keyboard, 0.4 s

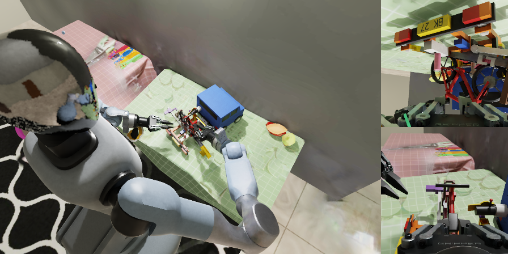R 27 971 638, -54 41 73, 79 -4 61, 14. L -98 974 643, 95 30 6, -6 0 100, 20. Camera 1122, 0 84 55, 100 0 0

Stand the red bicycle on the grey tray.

R> a5 r2 w7 k1 l1 x14
